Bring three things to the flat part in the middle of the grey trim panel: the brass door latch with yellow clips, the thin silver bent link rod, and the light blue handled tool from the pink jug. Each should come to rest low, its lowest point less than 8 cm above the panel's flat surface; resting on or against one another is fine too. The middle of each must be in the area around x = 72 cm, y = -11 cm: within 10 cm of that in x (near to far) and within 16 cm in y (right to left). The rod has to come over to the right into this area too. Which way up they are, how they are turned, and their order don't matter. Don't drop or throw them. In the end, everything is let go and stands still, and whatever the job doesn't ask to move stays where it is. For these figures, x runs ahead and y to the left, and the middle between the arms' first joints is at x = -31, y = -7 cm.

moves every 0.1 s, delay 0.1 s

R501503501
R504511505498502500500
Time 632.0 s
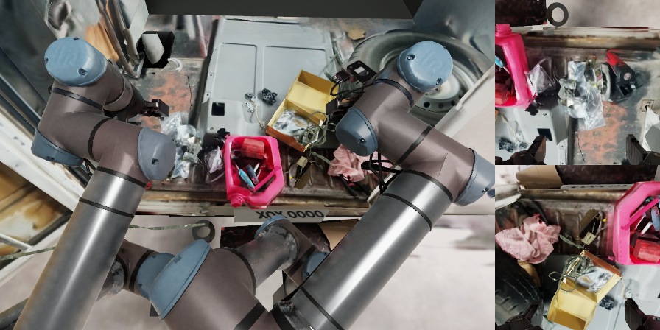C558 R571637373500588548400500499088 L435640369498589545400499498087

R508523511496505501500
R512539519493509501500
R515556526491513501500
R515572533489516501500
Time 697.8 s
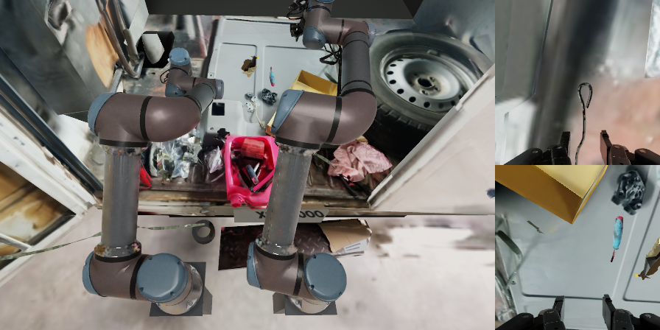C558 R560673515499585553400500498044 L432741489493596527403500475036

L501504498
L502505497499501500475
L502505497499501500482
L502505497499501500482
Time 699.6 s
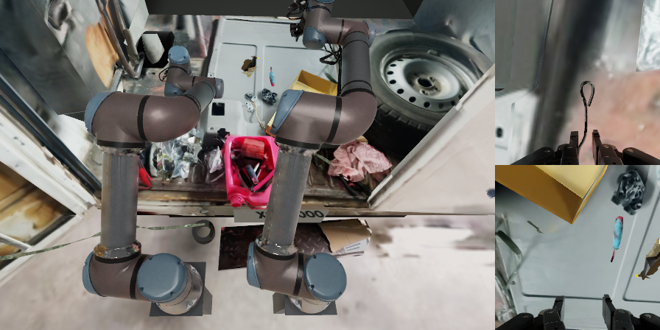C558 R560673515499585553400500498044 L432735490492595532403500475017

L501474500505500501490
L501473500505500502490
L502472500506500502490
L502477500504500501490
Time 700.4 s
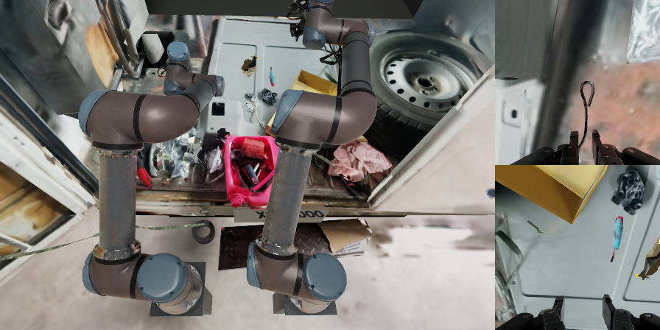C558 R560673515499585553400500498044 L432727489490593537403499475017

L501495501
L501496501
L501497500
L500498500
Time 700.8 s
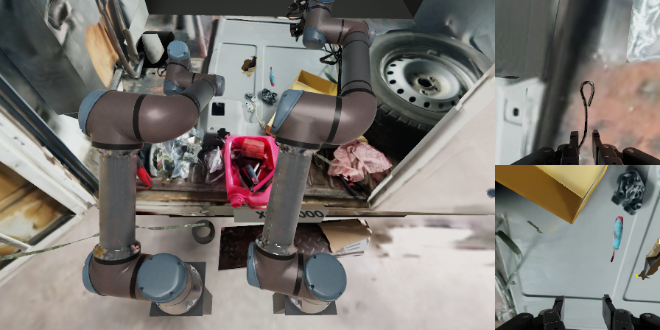C558 R560673515499585553400500498044 L432726490490592537403499475017

hold
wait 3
L505501504
L519501516500502500490
L541501531499505499490
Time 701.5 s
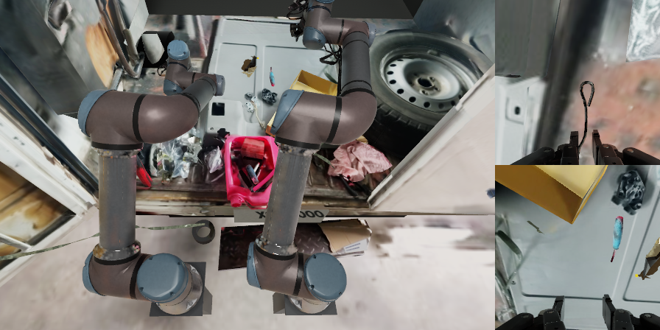C558 R560673515499585553400500498044 L432725490490592538403500476017

L565502547498508499490
L588503557497511499490
L605503561496512499490
L614504558496513500490
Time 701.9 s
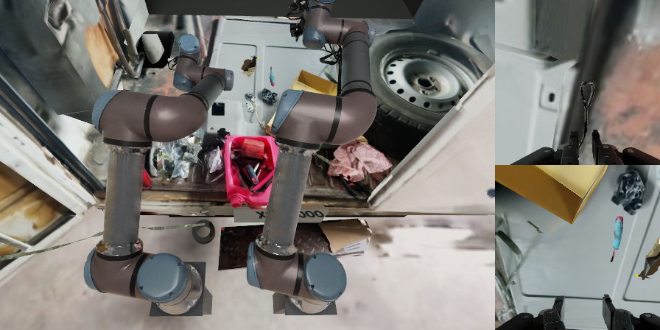C558 R560673515499585553400500498044 L448725502493593537402500482017

L613504549496513500490
L602505538497512500490
L580505525498509500490
L554504515498506500490
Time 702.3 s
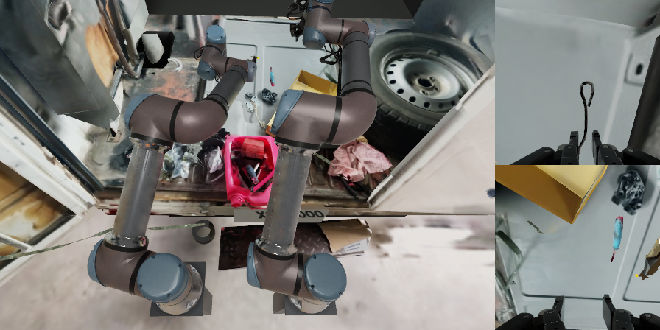C558 R560673515499585553400500498044 L474726513497594535400499492017

L532504508499504500490
L517503504
L508503501
L504503500
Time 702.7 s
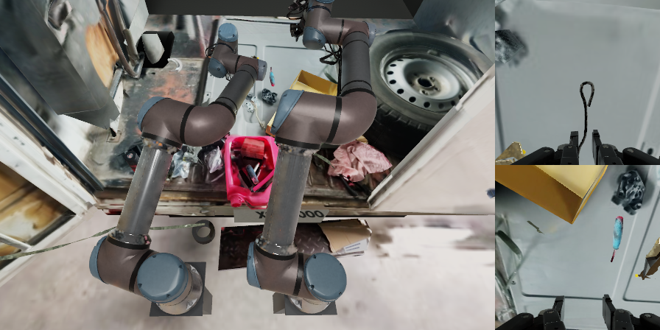C558 R560673515499585553400500498044 L482726515498594534400499495017

L502503500
L502502500
hold
hold
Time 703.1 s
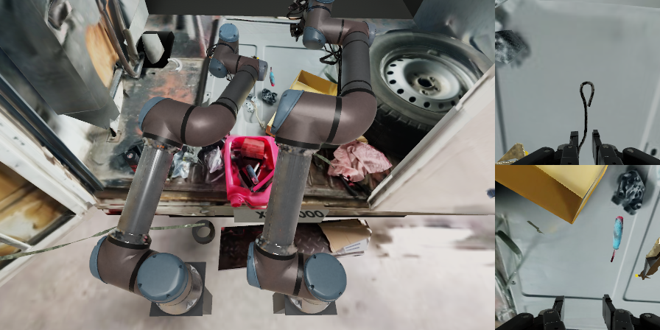C558 R560673515499585553400500498044 L482727515498594534400499496017

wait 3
L499505500
L499511500
L499515500
L499516500
L499515499
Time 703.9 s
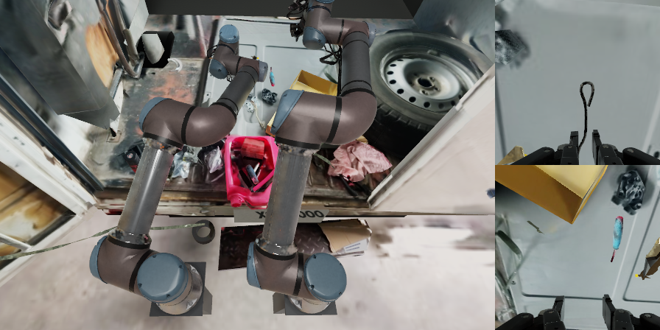C558 R560673515499585553400500498044 L483729515498594534400499496017

L499512499
L499509499
L499507500
L499505500500499500518
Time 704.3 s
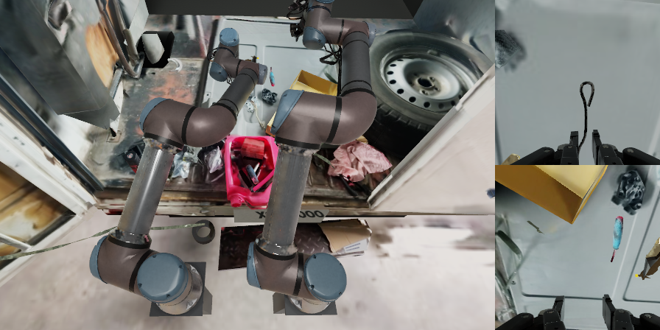C558 R560673515499585553400500498044 L483731515498594534400499496017

L499503500500499500518
L499502500500499500518
L499501500500500500518
L499495500500500500514
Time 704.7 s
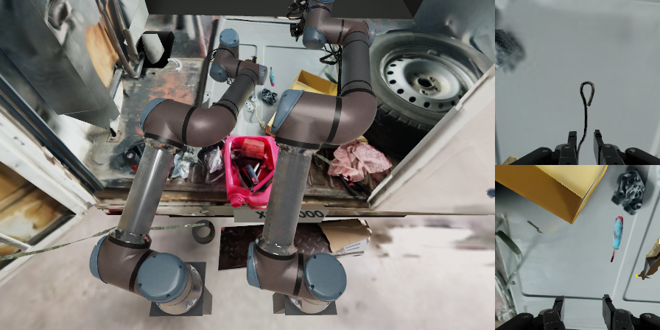C558 R560673515499585553400500498044 L483732515498594534400500495035

L499489500
L499483500
L500477500
L500471501
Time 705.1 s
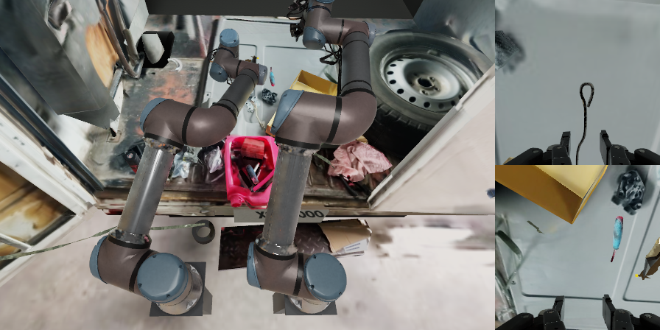C558 R560673515499585553400500498044 L482731515498594534400499495035

L500471501
L500477501
L500483501
L500488501
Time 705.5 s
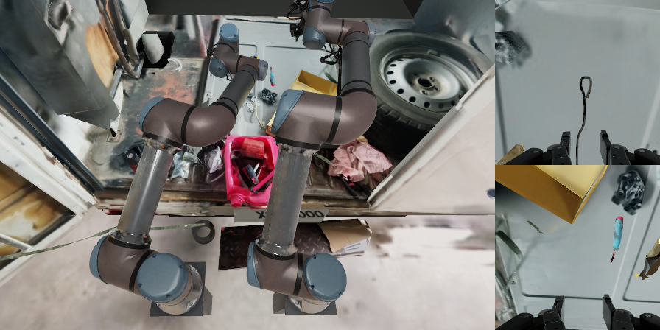C558 R560673515499585553400500498044 L482726515498594534400499495035

L500491500
L500492500
L500494500
L500496500
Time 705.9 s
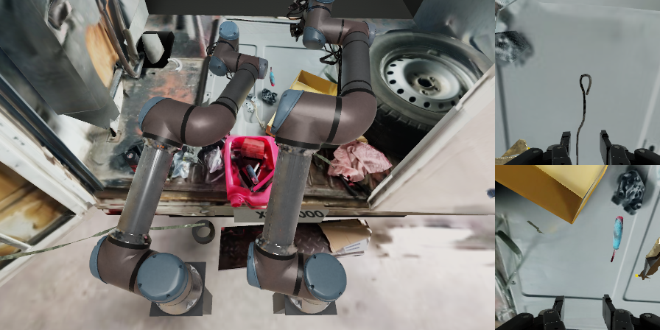C558 R560673515499585553400500498044 L483724515498594534400500495035

hold
hold
hold
hold
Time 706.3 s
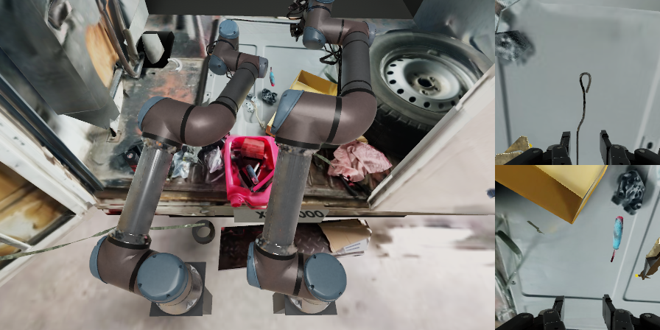C558 R560673515499585553400500498044 L482723515498594534400500495035

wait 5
L494494498
L478476490
L455450476
L431420459
L412401440500501500500
L427418448
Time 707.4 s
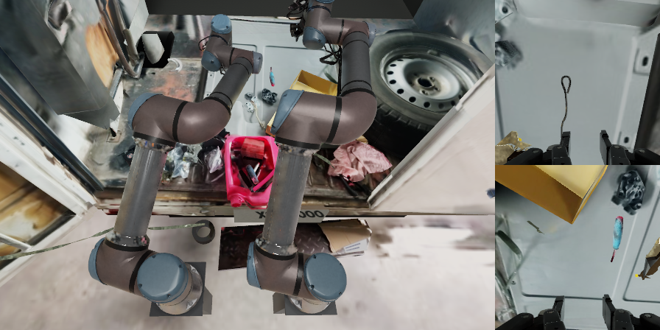C558 R560673515499585553400500498044 L471711509498594534400499495035

L422416435
L424421427
L441439440
L445444439501501500500
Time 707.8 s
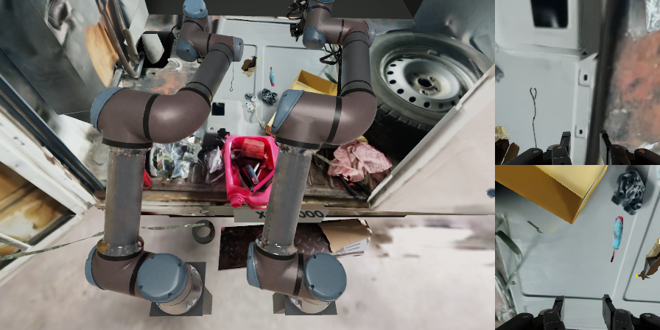C558 R560673515499585553400500498044 L452691494498594534400499496035

L458458450
L471471464
L482481477
L490489488
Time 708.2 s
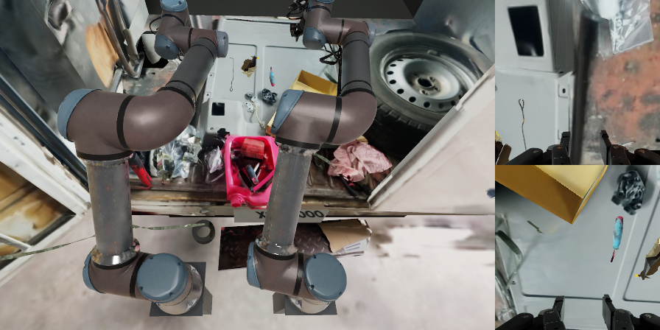C558 R560673515499585553400500498044 L443682483498594534400499497035

L495494494
L498496498
hold
L501500502
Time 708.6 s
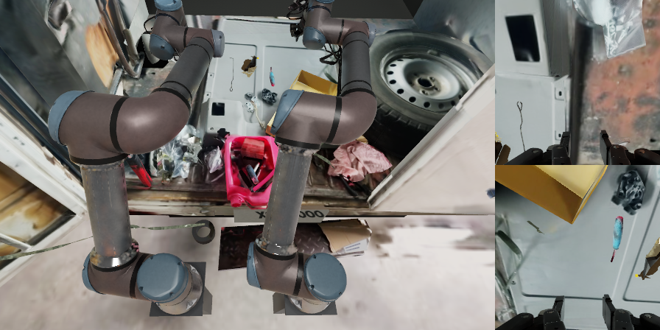C558 R560673515499585553400500498044 L441680481499594535400500497035

L502501502
L502502502
L502502502
L502502502
L502503501
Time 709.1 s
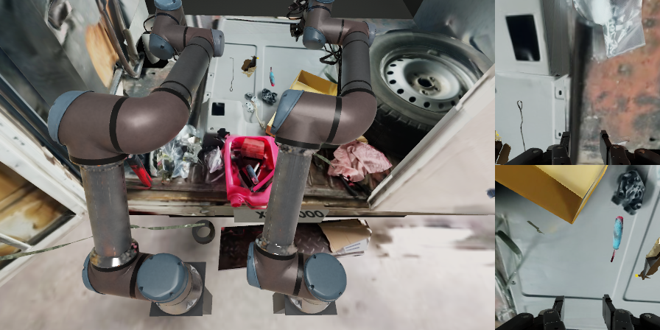C558 R560673515499585553400500498044 L441680481499594535400500497035

L501502501
hold
hold
hold
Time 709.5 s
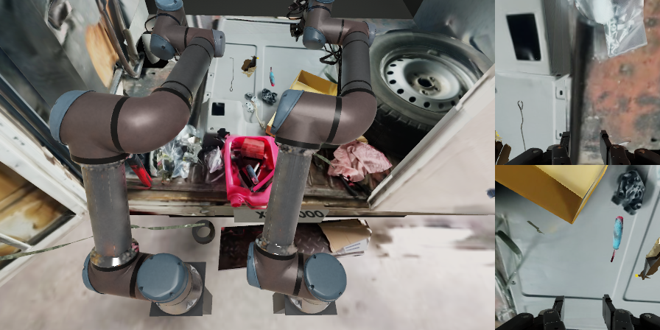C558 R560673515499585553400500498044 L442681481499594535400500497035

hold
hold
hold
hold
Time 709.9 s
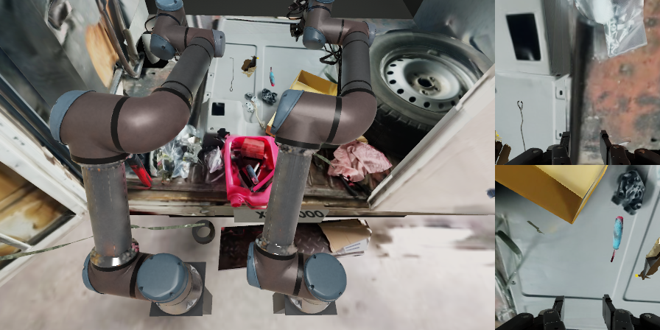C558 R560673515499585553400500498044 L442681481499594535400500497035

hold
hold
hold
hold
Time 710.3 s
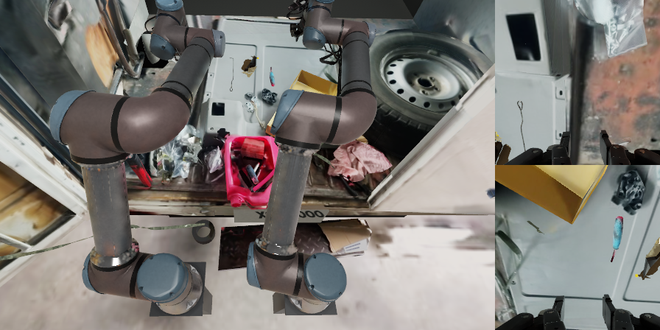C558 R560673515499585553400500498044 L442681481499594535400500497035

hold
hold
hold
hold
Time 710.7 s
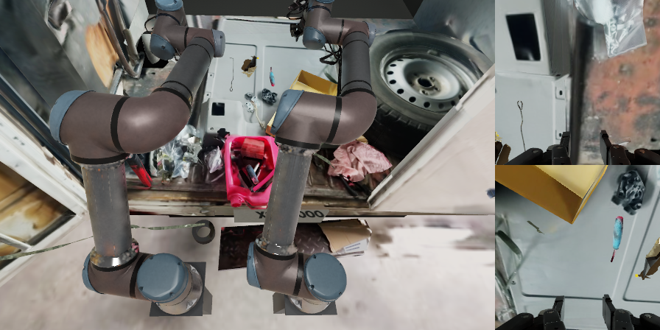C558 R560673515499585553400500498044 L441681481499594535400500497035

done
